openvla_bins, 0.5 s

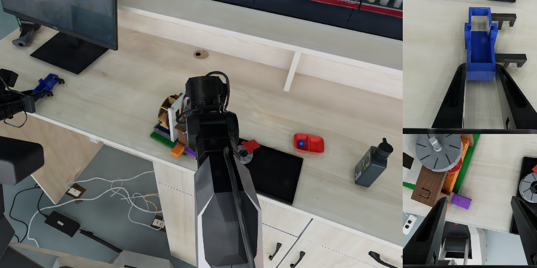R 17 -13 741, 4 -4 100, 97 25 -3, 64. L -534 -130 973, 28 -47 84, 95 25 -18, 29. Camera 704, 2 -63 -78

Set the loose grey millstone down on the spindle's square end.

141 141 141 111 159 173 152 128 128 128 128 128 128 41
